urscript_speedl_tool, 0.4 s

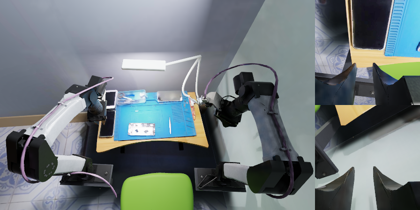R 302 663 299, -24 97 9, 41 1 91, 27. L -265 737 332, -6 98 17, 100 5 8, 24. Camera 845, 1 87 50, 100 -1 0

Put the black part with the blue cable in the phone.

speedl(in_tool([0.000, 0.000, 0.000, 0.00, 0.00, 0.00]), a=5) # right
rq_move(172) # right
speedl(in_tool([0.002, -0.032, -0.004, -0.02, -0.04, 0.11]), a=5) # left
rq_move(183) # left
